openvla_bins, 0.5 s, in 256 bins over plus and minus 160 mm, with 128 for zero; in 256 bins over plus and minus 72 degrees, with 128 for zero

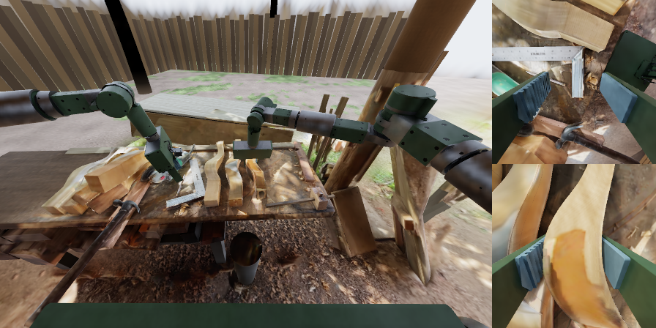R 22 -3 740, -2 47 88, 100 -2 4, 49. L -248 30 571, 18 70 69, 37 60 -71, 63. Base. Head 0 40. Camera 544, 0 -77 -64

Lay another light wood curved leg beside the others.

129 141 141 128 128 128 207 128 128 128 128 128 128 188 128 128 128 128 128
